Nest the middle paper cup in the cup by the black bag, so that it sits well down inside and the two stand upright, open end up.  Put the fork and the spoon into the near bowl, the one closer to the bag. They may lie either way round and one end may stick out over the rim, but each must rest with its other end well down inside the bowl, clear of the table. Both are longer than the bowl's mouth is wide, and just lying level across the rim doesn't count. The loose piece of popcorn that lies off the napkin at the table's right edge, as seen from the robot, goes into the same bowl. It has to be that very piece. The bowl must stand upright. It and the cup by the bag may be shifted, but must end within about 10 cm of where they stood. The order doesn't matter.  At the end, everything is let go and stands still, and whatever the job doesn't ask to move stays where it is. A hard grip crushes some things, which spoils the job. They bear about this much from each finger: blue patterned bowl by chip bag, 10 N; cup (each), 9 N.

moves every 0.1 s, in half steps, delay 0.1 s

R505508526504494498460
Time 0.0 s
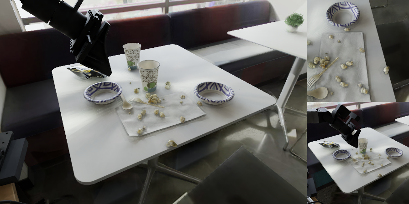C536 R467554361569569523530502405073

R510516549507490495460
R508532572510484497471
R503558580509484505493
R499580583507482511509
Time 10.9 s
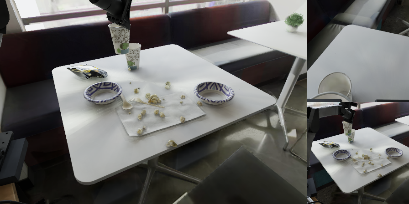C536 R471554451546552572578515440005

R500476516
R501478512
R503480510
R503480510
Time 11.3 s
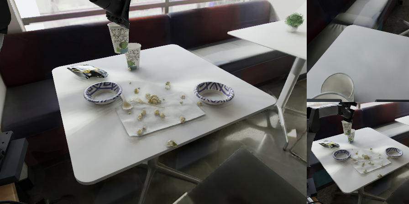C536 R471554453545552573579515440005

R503480510
R501482508
R501488506
R500496502
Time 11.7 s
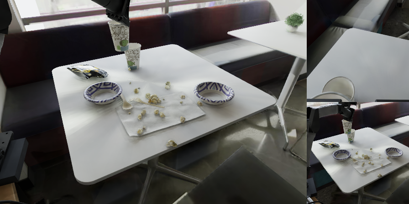C536 R471552454546550573578515440005

hold
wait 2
R508502521504498500500
R515502543508500497500
R522502566513500492500
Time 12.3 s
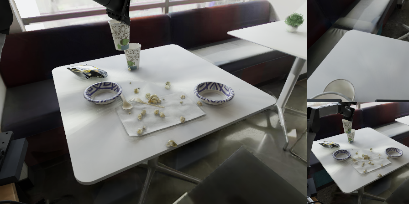C536 R471551454547549573578516440005

R523500576515500490500
R523496576515500490500
R527494573515502490500
R525506558511502493500
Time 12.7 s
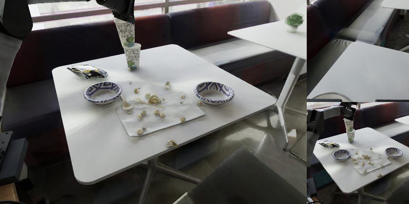C536 R476553468549541577579517441005

R521520546508502497500
R515542526500502502500
R512554517494500505500
R509564511493500505500
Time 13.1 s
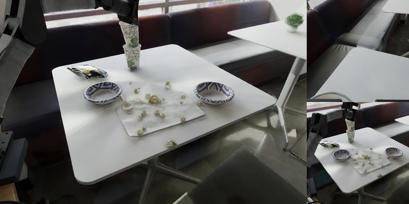C536 R479558475549539578579517441005

R507566509491500505500
R505546506494500503500
R504542504494500503500
R502538504494500503500
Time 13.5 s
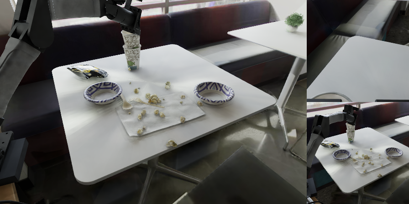C536 R479568476548544576578517440005

R502540504494500503500
R502542504494500503500
R502536502
R500526502496500502500
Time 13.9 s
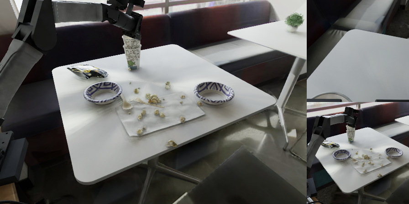C536 R480574477548547574578517440005

R500520500
R500526500
R500526500496500502500
R500528500
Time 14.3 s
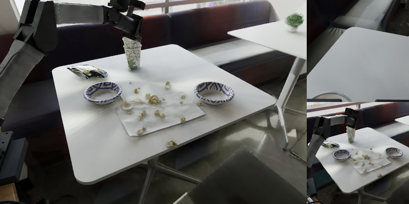C536 R480576477547548574578517439005

R500530500494500503500
R500524500
R500516500
R500506500
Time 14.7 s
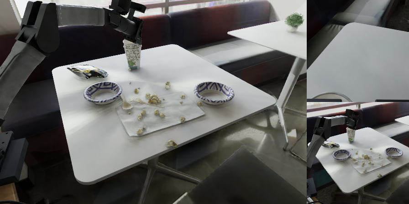C536 R480579477547549573578516439005

R498506500
R498506500
R498506500
R498506500
R498506500
R498504500
R500506500
R500504500
R498506500
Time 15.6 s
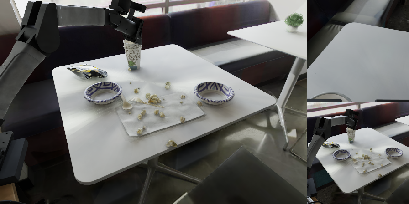C536 R480579477547550573577516439005

R498504500
R498504500500498500520
R498504500500498500520
R498504500500498500510
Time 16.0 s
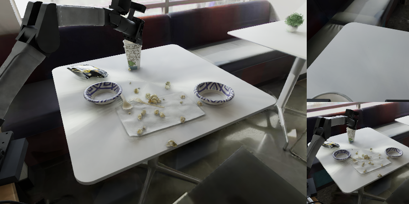C536 R480580477547550573577516439021

hold
hold
hold
R502502496
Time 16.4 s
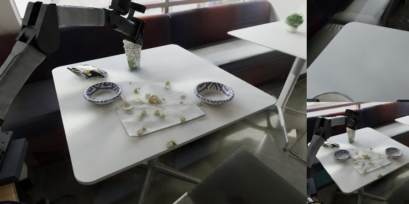C536 R480580477547550573578516439024

R502504496
R500502496
R502496498
R502496498
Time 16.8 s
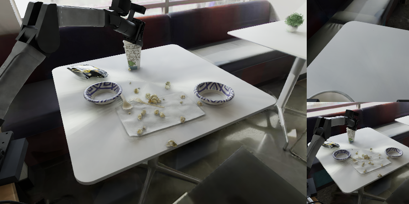C536 R480581477547550573578516439024

R502494498
R502496498
R500494498
R500494500
R498494500
R500492500
R500492500
R500492500
R500492500
R498466498506500497500
R498440496509500495500
R497410492513502492500
R499378490517502490500
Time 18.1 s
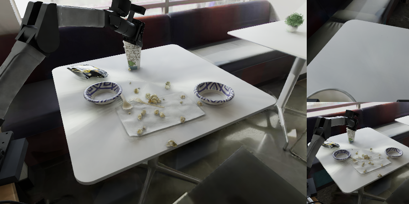C536 R479581477546550573578516439024

R503380473515506492500
R505398455512508497500
R512438430503514506517
R522474413497518512517
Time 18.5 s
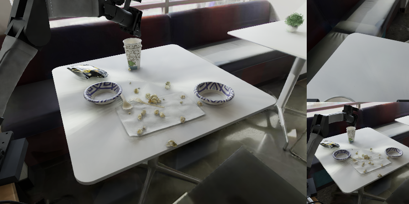C536 R478568473548545575578517440029

R524496413494520517507
R522502413494520517500
R518496413496520517500
R516488412496520517500
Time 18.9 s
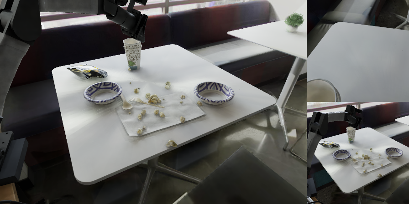C536 R482570460550555567571518432040

R518482409498520514500
R520480411498520514500
R518484411496520517500
R516490414496520517500
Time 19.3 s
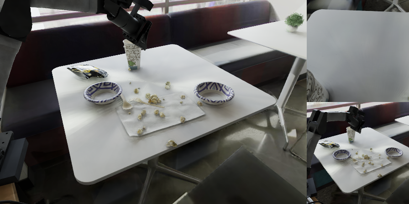C536 R484572445551563558562520424040

R514492414498520514500
R514494412496520515500
R514492412496520517500
R516490414496518515500
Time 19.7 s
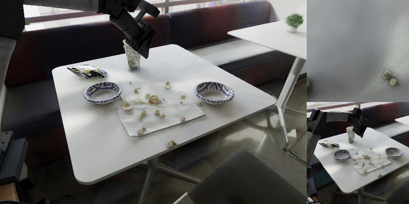C536 R487575430549572549553520417040

R516492414498518514500
R514492414496518515500
R512494414496518515500
R514494416495518513500
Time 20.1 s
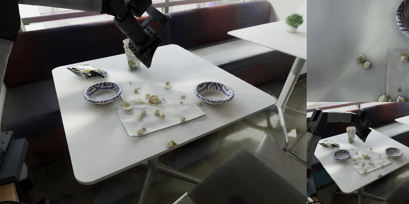C536 R489578416545580540543520412040

R514492416495518513500
R514494414493518513500
R516494416493518511500
R521492417495518509500
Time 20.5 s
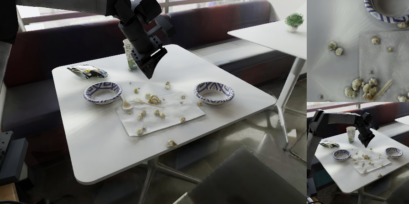C536 R491581401540587531531518407040

R523492419495518509500
R525494417493516511500
R527496418493516511500
R535498421493514509500
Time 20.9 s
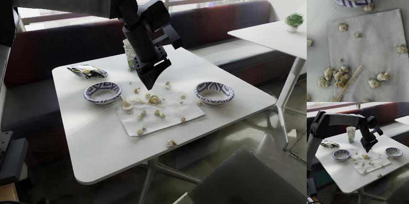C536 R492582386534591522520516403040

R533514422491514511500
R531524420489514513500
R531526418487514514500
R533522416487516514500
